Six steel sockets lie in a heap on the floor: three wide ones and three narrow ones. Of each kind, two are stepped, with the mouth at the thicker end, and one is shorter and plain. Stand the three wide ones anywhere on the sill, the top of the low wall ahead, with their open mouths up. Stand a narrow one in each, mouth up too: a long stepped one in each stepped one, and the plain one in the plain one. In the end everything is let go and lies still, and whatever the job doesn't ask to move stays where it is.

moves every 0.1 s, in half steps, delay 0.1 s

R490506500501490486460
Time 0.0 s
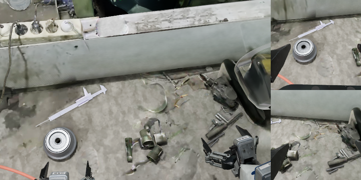C569 R556746313472555579594500533102e612673177 L456746294496557582600501504101e461672147

R480512500503480474460
R469510500505476472460
R469512500503476472469
R472514499501476472481
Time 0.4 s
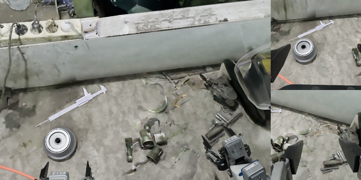C569 R552748313472558576587483546055e616675182 L456746294496557582600501504101e461672147

R471512501503476472491
R469512500505474472500
R469514500503474472500
R472516499503474472500
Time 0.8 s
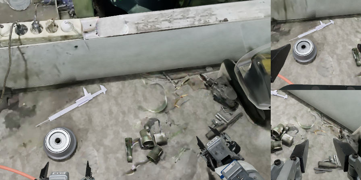C569 R547751313471563572572464560042e622678191 L456746294496557582600501504101e461672147

R469514500503474474500
R472516499503474474500
R471514501503472474500
R472516499503472474500
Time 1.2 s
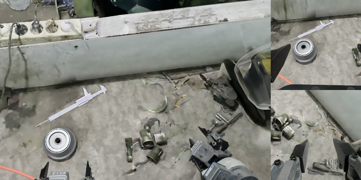C569 R541754313471567568551450570042e627682202 L456746294496557582600501504101e461672147

R473516501503472474500e499520538
R472518499503470474500e492522533
R474516499502472476500
R474516499502472476500
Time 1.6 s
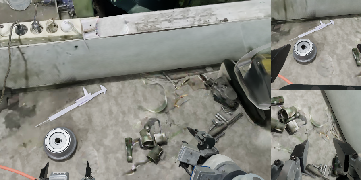C569 R536757313470571564524441577042e628685212 L456746294496557582600501504101e461672147

R475516501502472476500e487520534
R474516499502472478500
R471516501504470478500
R473518501504468476500e489518539
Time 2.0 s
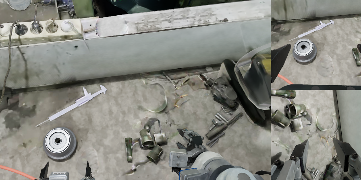C569 R530760313470575559497438578042e627689221 L456746294496557582600501504101e461672147

R476518500502468476500e479520525
R474518497500470480500
R473516503504470480500
R475518503504468478500e477518524
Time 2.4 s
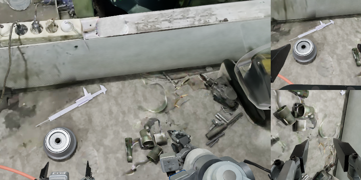C569 R525764313470579554469439573042e625692229 L456746294496557582600501504101e461672147

R478520500502468478500e471520513
R478520500502470480500
R477520504504470480500
R475520501503468482500
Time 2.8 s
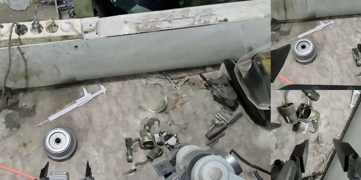C569 R520768313471583548443444561042e621695236 L456746294496557582600501504101e461672147

R477522502501466482500
R483524503502466480500
R485524505504468480500e483506537
R483526503503466482500e485504534
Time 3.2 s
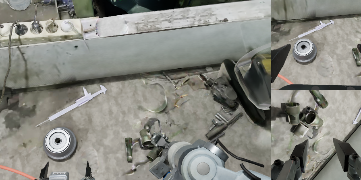C569 R516772313471586543423453543042e618696245 L456746294496557582600501504101e461672147

R486528501501466484500
R493530505503466484500
R495528507503466484500
R499528506503466482500
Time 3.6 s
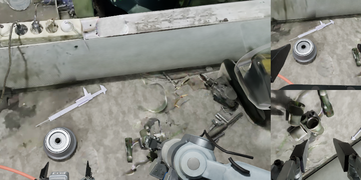C569 R513777313471588537410462521042e616696253 L456746294496557582600501504101e461672147

R500524508503468484500
R502516502502480490500
R501512504501482492500
R500514502502476490500
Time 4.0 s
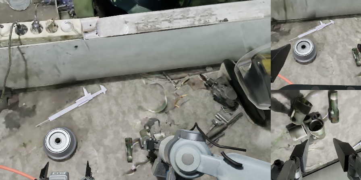C569 R512781314472590532405470502042e615695259 L456746294496557582600501504101e461672147

R503514507502478490500
R503516505502478490500
R503516505502474490500
R503514505501476492500
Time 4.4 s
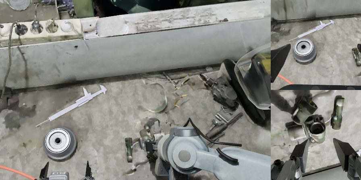C569 R511784314473592528404477485042e614694264 L456746294496557582600501504101e461672147

R505508505501490494500
R504504503
hold
hold
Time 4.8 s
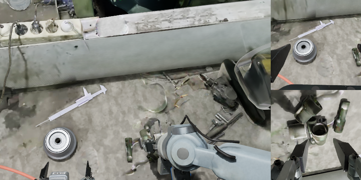C569 R512785315474593527405480478042e613693266 L456746294496557582600501504101e461672147

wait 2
R498518502502498502500
R497534506506496503500
R498544510
R493544507502500500500
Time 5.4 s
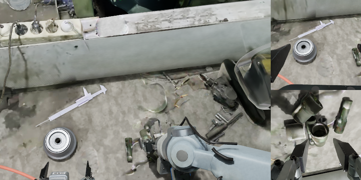C569 R511789316472592529405479475042e613694266 L456746294496557582600501504101e461672147

R492534509
R496526509
R498518510
R499512506
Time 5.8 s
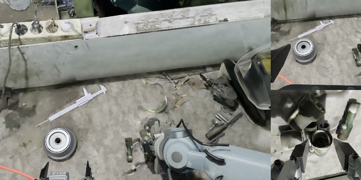C569 R510796317472591529405479475042e609695267 L456746294496557582600501504101e461672147

R500506502
R498502502
R498500502500500502460
R498500502500500502460
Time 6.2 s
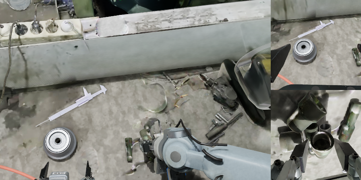C569 R509797317472591529405479475038e609695267 L456746294496557582600501504101e461672147

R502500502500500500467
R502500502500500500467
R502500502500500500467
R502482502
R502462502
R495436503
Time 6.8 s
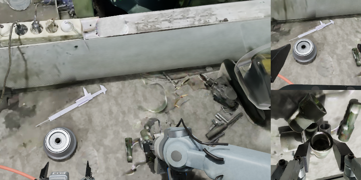C569 R510795317472592529405479476034e610695267 L456746294496557582600501504101e461672147

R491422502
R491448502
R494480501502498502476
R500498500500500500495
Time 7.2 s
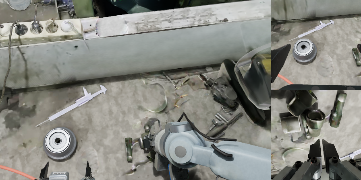C569 R509785318471591529406478475003e612693268 L456746294496557582600501504101e461672147

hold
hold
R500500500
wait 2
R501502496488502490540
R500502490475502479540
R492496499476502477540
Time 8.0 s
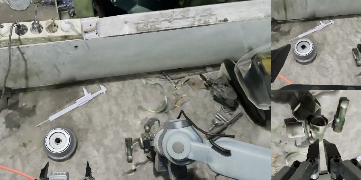C569 R510785316477595522404482477018e609694269 L456746294496557582600501504101e461672147

R498500502476502477521
R500502498474504475508
R502502500474504475500e433484567
R499502504486502487500e466480553
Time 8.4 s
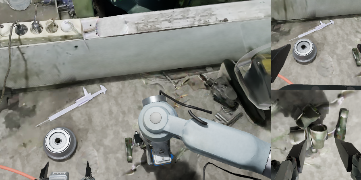C569 R509785313494600502402495481048e596696276 L456746294496557582600501504101e461672147

R511502518501500494500
R508506501
R504504499
R504502499
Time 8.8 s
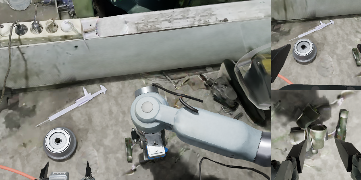C569 R509785314498600500402498482048e592694282 L456746294496557582600501504101e461672147

hold
hold
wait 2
R502518498500502498500
R505536497
